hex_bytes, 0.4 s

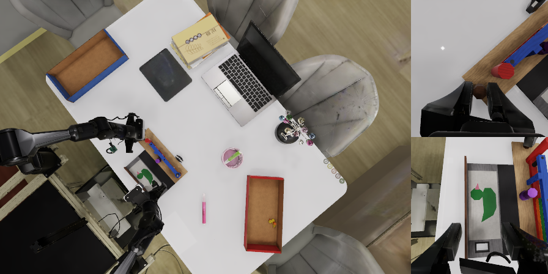R -234 1004 -129, -27 87 41, 75 -8 66, 56. L -273 1029 100, 41 91 -1, -4 1 -100, 18. Camera 1063, 0 100 9, 100 0 0

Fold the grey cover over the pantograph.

7FD7FA7FD80380580C5F5800800800800800800F64
